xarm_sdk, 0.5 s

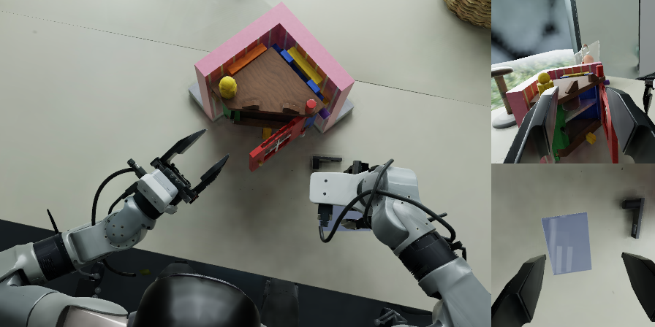R 272 -166 71, 6 20 -98, 99 10 8, 71. L 276 57 216, 77 -60 24, -57 -80 -17, 43. Camera 77 -32 936, 25 5 -97, 20 -98 0
right.set_servo_cartesian([271.8, -165.8, 70.6, 175.4, -11.1, 96.7])
right.set_gripper_position(726)
left.set_servo_cartesian([276.3, 56.9, 215.9, -35.3, -72.7, 178.6])
left.set_gripper_position(440)

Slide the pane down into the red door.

right.set_servo_cartesian([264.1, -174.7, 57.1, 178.6, -2.6, 99.7])
right.set_gripper_position(736)
left.set_servo_cartesian([276.3, 56.9, 215.9, -35.1, -72.6, 178.5])
left.set_gripper_position(457)
